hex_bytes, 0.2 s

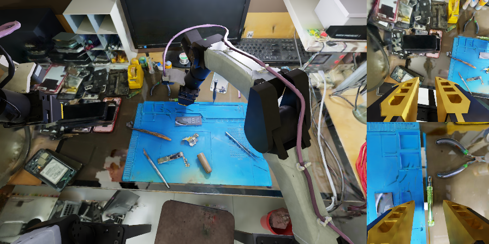R -26 515 407, -42 90 7, 8 -5 100, 47. L -334 338 222, -5 91 41, 99 0 11, 25. Camera 552, -4 87 49, 100 4 0

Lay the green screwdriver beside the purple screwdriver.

7F87EC7FC8137FD7FA7EF800800800800800800BA0
